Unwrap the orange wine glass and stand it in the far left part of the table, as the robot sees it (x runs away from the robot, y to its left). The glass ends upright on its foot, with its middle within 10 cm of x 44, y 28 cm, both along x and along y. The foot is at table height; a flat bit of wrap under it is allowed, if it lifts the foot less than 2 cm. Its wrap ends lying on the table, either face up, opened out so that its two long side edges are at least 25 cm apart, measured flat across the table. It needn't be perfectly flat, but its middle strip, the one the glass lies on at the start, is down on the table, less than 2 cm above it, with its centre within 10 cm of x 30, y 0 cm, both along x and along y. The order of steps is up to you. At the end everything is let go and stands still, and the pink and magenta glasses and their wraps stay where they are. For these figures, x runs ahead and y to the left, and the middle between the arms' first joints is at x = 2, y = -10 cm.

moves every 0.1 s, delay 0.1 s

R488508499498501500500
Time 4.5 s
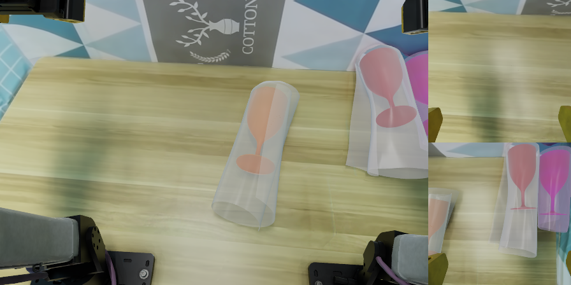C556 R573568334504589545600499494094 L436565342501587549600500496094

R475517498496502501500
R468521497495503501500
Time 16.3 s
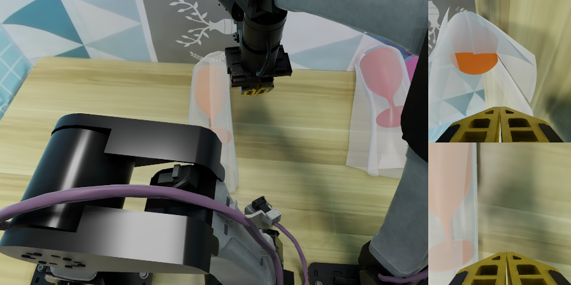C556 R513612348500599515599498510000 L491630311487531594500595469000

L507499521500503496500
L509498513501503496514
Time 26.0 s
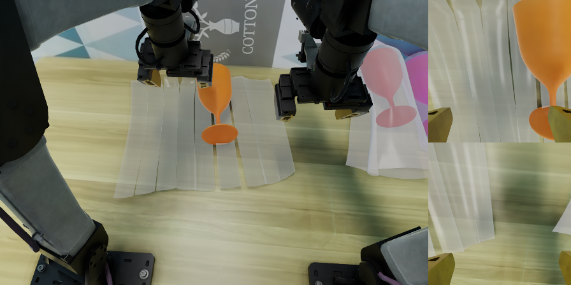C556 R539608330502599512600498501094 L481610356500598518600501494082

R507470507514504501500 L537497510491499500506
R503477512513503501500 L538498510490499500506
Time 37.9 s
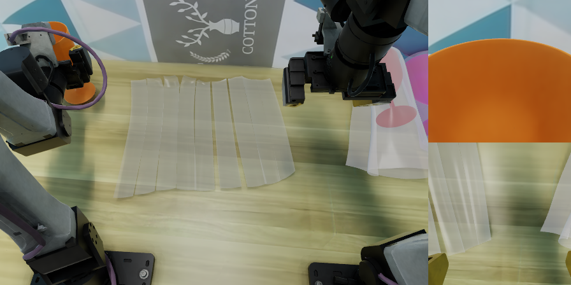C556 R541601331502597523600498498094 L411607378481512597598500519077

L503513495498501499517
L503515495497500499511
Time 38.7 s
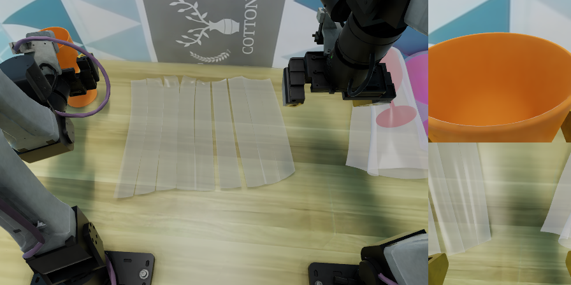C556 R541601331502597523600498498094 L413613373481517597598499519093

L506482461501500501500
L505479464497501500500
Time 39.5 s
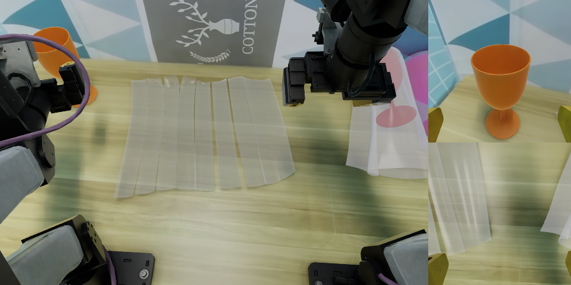C556 R541601331502597523600498498094 L416594352479521595598501522093

L506523492485503495500
L505523494488502496500
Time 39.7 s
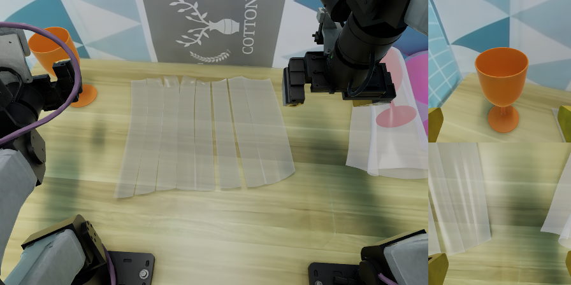C556 R541601331502597523600498498094 L416599350480530593598499521093

L504508497494502499500
L503497498
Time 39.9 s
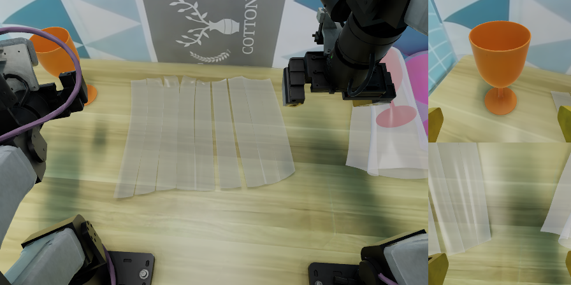C556 R541601331502597523600498498094 L417603350481536592598498521093

L502494500
L501491501
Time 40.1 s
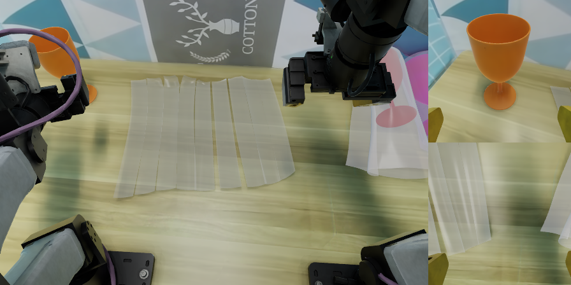C556 R541601331502597523600498498094 L417603349482537591598499520093

L500492502
L499495502
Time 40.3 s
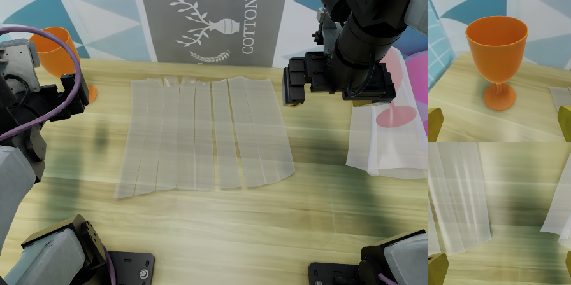C556 R541601331502597523600498498094 L417602349482536592598499519093

L499498501
hold
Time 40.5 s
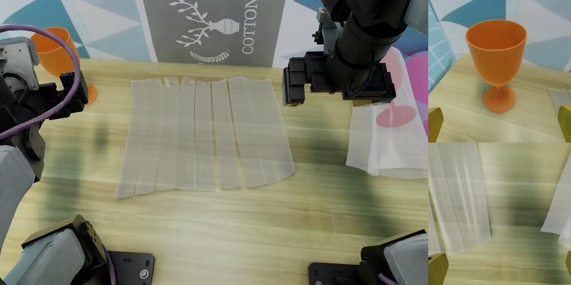C556 R541601331502597523600498498094 L417601349482536592598499519093

hold
hold
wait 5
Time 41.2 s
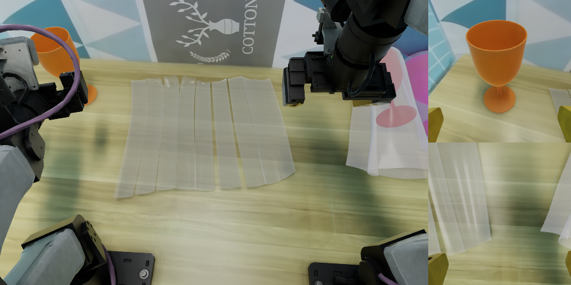C556 R541601331502597523600498498094 L417601350482535592598500519093

hold
hold
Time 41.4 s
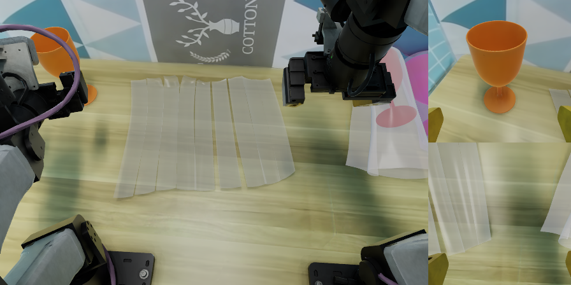C556 R541601331502597523600498498094 L417601350482535592598500519093

hold
hold
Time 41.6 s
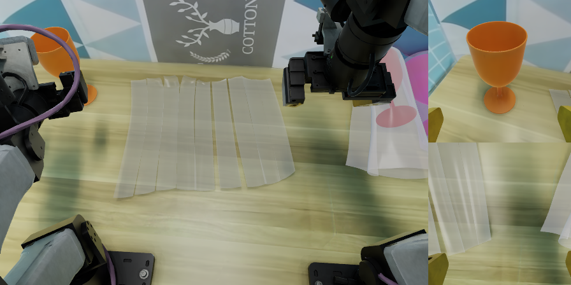C556 R541601331502597523600498498094 L417601350482535592598500519093

hold
hold
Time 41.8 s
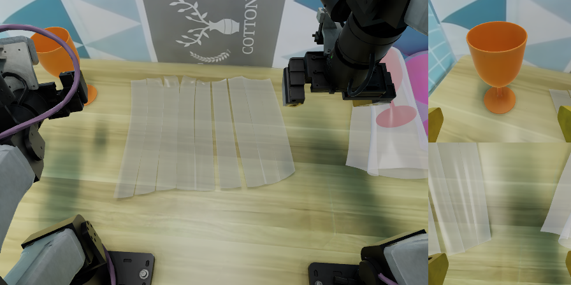C556 R541601331502597523600498498094 L417601350482535592598500519093

hold
hold
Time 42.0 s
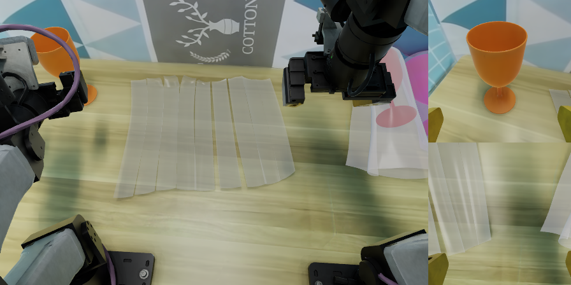C556 R541601331502597523600498498094 L417601350482535592598500519093

done
